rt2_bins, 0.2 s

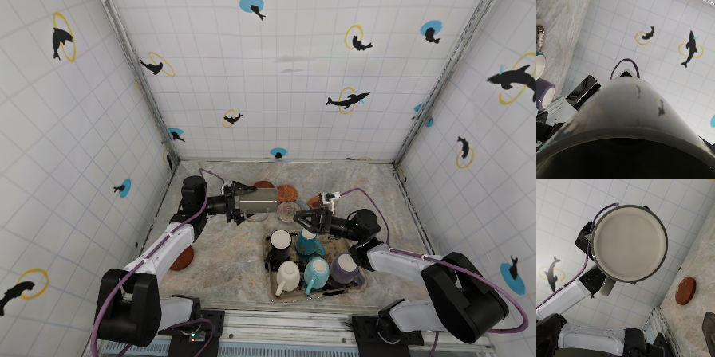R 255 -26 254, 22 97 10, 41 0 -91, 95. L 298 116 273, 25 -96 -10, 37 0 93, 80. Camera -124 46 864, 66 3 -75, 4 -100 -1

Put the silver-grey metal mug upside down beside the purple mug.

0 132 145 129 127 127 128 0 128 128 128 128 128 128 152
